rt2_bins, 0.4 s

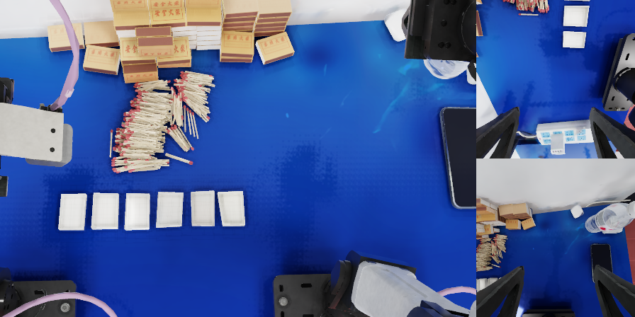R 275 -277 311, 46 0 -89, -2 -100 -1, 70. L 173 205 182, 0 0 -100, -100 0 0, 73. Camera -2 0 852, 24 -10 -97, -3 -99 10

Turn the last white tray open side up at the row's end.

0 128 128 128 128 128 128 55 128 127 129 128 128 128 43
